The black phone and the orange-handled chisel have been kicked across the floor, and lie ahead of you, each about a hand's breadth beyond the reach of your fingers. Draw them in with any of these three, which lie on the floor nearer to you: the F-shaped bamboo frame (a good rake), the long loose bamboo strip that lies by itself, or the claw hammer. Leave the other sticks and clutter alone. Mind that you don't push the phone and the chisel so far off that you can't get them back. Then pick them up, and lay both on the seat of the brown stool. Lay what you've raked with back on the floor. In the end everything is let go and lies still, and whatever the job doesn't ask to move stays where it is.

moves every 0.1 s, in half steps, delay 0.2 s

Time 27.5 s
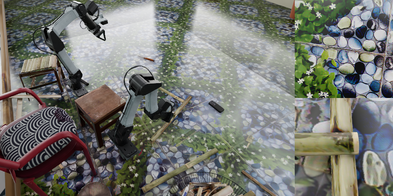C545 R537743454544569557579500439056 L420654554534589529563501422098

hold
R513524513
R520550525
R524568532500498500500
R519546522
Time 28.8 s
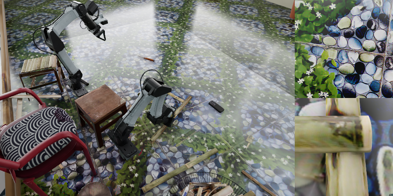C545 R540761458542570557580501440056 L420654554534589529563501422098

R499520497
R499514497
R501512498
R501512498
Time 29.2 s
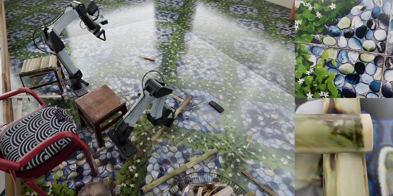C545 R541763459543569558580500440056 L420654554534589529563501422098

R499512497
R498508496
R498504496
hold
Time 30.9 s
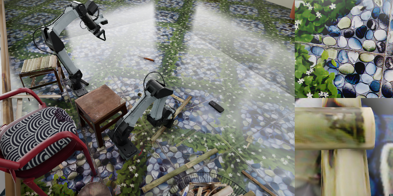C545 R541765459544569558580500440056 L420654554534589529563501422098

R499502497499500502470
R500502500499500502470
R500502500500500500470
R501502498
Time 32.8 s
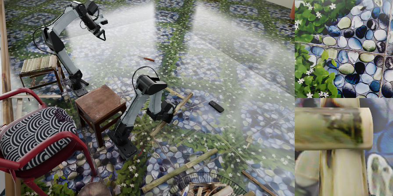C545 R540751457543571555579500439031 L420654554534589529563501422098

R511468516509498494490
R514464519511498490490
R514464519511498490490
R514466519510498492490
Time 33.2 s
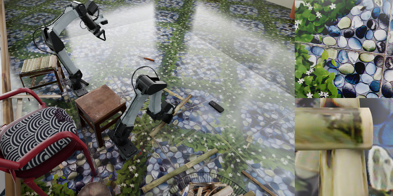C545 R539752456541573554579500439031 L420654554534589529563501422098

R512474515509498494490
R507484512508498495490
R502492508
R501498506
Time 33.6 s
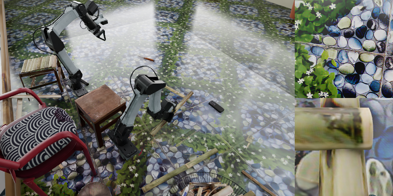C545 R541749458543571556580499439031 L420654554534589529563501422098

hold
hold
R498504499
R497506498
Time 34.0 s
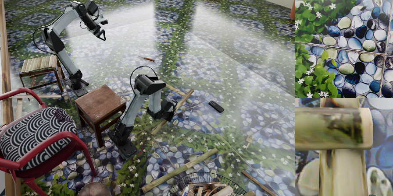C545 R541747459544568558580499440031 L420654554534589529563501422098

R498506496
R498506496
R498506496
R498506496
R499506497
R528504494499506502490
R559504490499508502490
R582502491499512502490
R598504485497514501490
R591508485495512504490
R582514484494508506490
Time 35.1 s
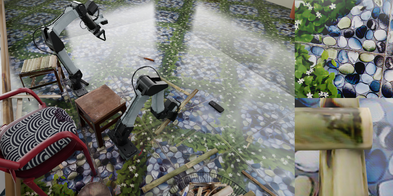C545 R550746459548567558577500436031 L420654554534589529563501422098

R548518488493504507490
R549518487493504507490
R556518486493506507490
R577516488494508506490
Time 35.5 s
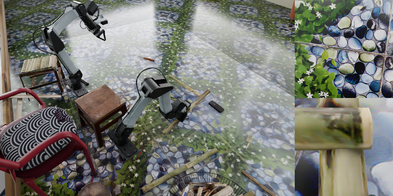C545 R564745457552566554572500431031 L420654554534589529563501422098

R557512489495506504490
R559510483494506506490
R562512485494506506490
R578514486494508506490
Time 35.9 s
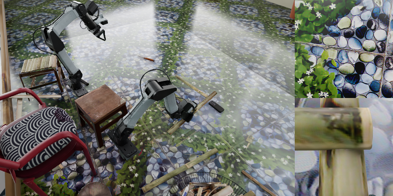C545 R574746456554566552570500428031 L420654554534589529563501422098

R558512488494506506490
R557512482494508506490
R561514483493508507490
R579514485494510506490
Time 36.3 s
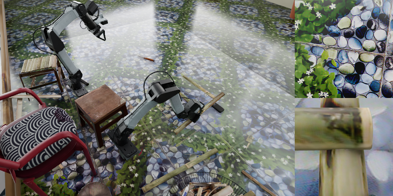C545 R586745455557566550566500425030 L420654554534589529563501422098

R559512483494510506490
R559510479494510506490
R564514479493512507490
R581514481494514506490
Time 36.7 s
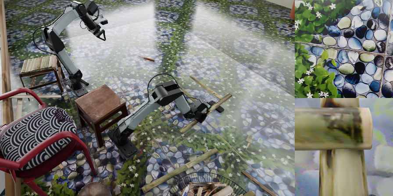C545 R597745454559565548563500423030 L420654554534589529563501422098

R585520476494516506490
R581528471495518508490
R558548473495514511490
R534564477494512513490
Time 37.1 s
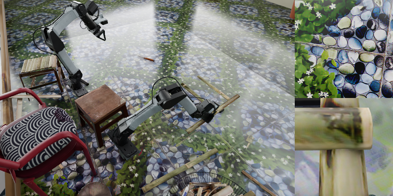C545 R610745453561565546560500420030 L420654554534589529563501422098

R511574483494508513490
R505576489495506511490
R496558488497504508490
R492538490499502502490
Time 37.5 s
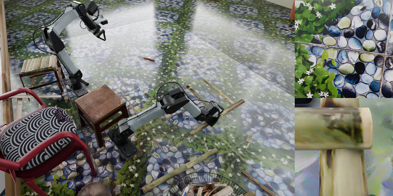C545 R615754451560567543557502418030 L420654554534589529563501422098

R474514488
R457504486500500496490
R442496479500498496490
R445472479499498494490
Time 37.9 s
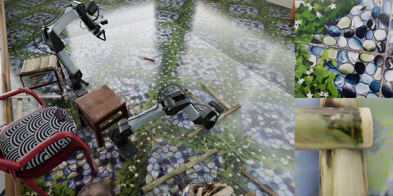C545 R611763450558569542556503418031 L420654554534589529563501422098

R444470473499496497490
R443472470499494494490
R440474464499492494490
R440474456499492494490
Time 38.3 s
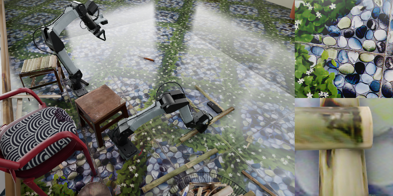C545 R599765446557570543557503418031 L420654554534589529563501422098

R464474467499494494490
R465474466499494494490
R460476462499492494490
R466476468498492496490
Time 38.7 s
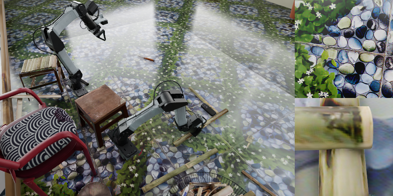C545 R588765439556570544559504419031 L420654554534589529563501422098

R462478466498492496490
R456480462498492496490
R460480469498492496490
R458480466498492496490
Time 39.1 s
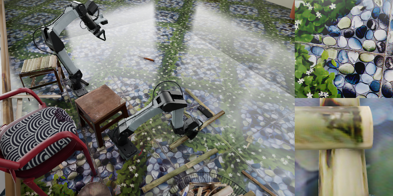C545 R581765434555571544560504420031 L420654554534589529563501422098

R455482463498490496490
R459482471498492496490
R457484467499490494490
R451486466499490494490
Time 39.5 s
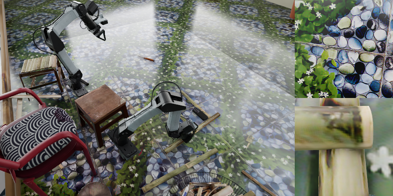C545 R571764427554571545561504421031 L420654554534589529563501422098

R456486472499490497490
R454486468499490497490
R451488466499490497490
R455488471499490497490
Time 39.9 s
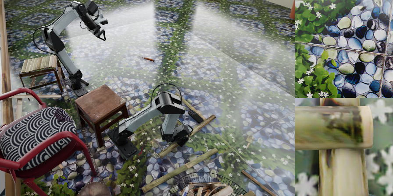C545 R563765422553571546563504422031 L420654554534589529563501422098

R453492470500490500490
R450492470500490500490
R443494470499490502490
R446496472501492503490
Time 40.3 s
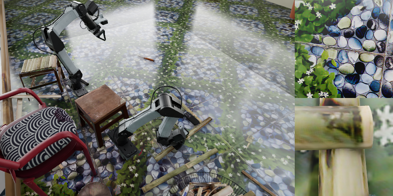C545 R555764415552572546564504423031 L420654554534589529563501422098

R454496482501490503490
R459498486501490503490
R458498487501492503490
R455500488501492506490
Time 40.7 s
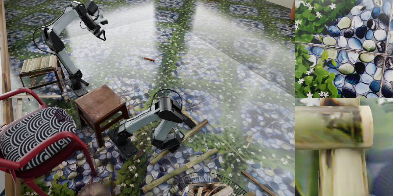C545 R547764410551572547564504423030 L420654554534589529563501422098

R461492494503494507490
R468486498502494508490
R486464510502496504490
R504446517503496499490
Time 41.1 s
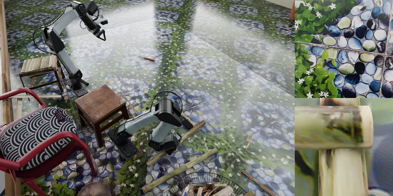C545 R543764407551573547564504424030 L420654554534589529563501422098

R510440535502496497490
R508444550502496497490
R490470570
R479490577501500510490
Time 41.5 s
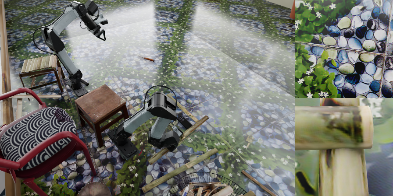C545 R547753410555568548566500425030 L420654554534589529563501422098

R480502568498504511490
R488498566498508506490
R500492567497512501490
R504488572498512499490
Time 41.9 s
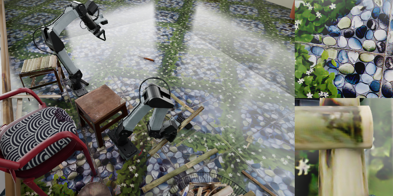C545 R544751424551569551570501429030 L420654554534589529563501422098

R511488545499512497490
R517486547499514494490
R518484557499512494490
R517484573499512494490
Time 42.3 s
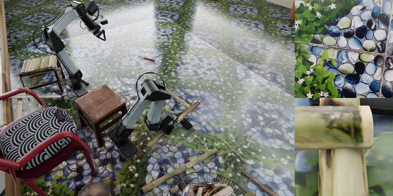C545 R541751435549570551571502429030 L420654554534589529563501422098

R512486558498508496490
R508492550497512498490
R501496550496512500490
R501494565496512500490
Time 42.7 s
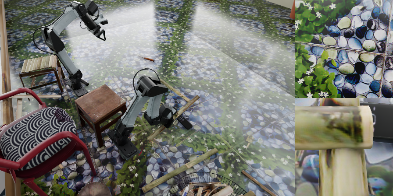C545 R541749447551568553571501430030 L420654554534589529563501422098

R494494579497508498490
R491496577496510500490
R489502569496512500490
R483508563494512501490
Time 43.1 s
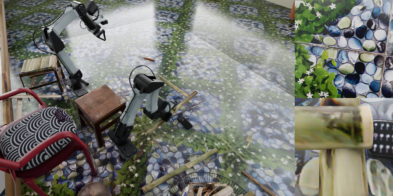C545 R539748460552567553571501430030 L420654554534589529563501422098

R480514561492512502490
R478516560492512502490
R475514560491512499490
R473512561492512497490
